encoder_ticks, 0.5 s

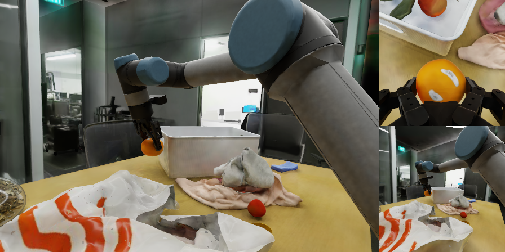R joints -185 -50 55 -94 -110 93, 761 -14 130, -5 -34 -94, -99 13 1, 69. Camera 107 493 301, 68 -72 -12, -72 -69 4
-54,1478,2673,982,797,3102,69

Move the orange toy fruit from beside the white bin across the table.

-17,1316,2785,1047,800,3162,30
